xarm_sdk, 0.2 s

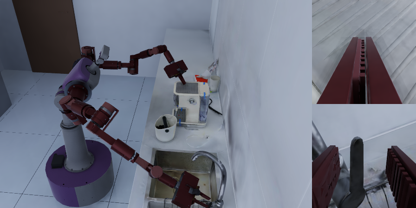R 828 -922 135, 84 -34 -42, -45 -87 -21, 33. L 865 -35 294, 43 -64 -63, -84 -55 -1, 0. Base. Camera 507 -1732 1286, 8 82 -56, 100 -9 0
right.set_servo_cartesian([828.0, -921.8, 134.6, -153.2, -61.7, -51.6])
right.set_gripper_position(306)
left.set_servo_cartesian([865.1, -34.9, 294.3, -179.3, -50.7, -57.2])
left.set_gripper_position(0)
base.move(0.0, 0.0, 0.0)

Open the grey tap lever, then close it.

right.set_servo_cartesian([850.1, -926.2, 125.9, -152.2, -61.4, -52.2])
right.set_gripper_position(222)
base.move(0.0, 0.0, 0.2)
